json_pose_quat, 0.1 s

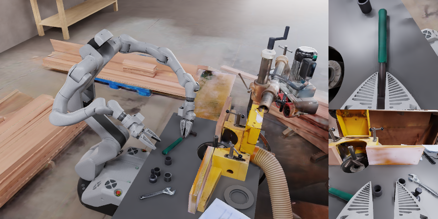R 462 -263 161, 83 -2 -56, -2 -100 0, 61. L 553 37 24, 0 -37 -93, -93 33 -14, 18. Camera 955 -1459 1288, -29 77 -56, 94 35 0
{"right": {"position": [0.462, -0.263, 0.161], "rotation": [0.004, 0.882, -0.008, 0.471], "gripper": 0.061}, "left": {"position": [0.553, 0.037, 0.024], "rotation": [0.104, 0.556, -0.810, 0.156], "gripper": 0.018}}

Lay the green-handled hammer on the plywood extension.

{"right": {"rotation": [0.004, 0.882, -0.009, 0.470], "gripper": 0.062}, "left": {"position": [0.553, 0.041, 0.046], "rotation": [0.103, 0.558, -0.808, 0.155], "gripper": 0.000}}
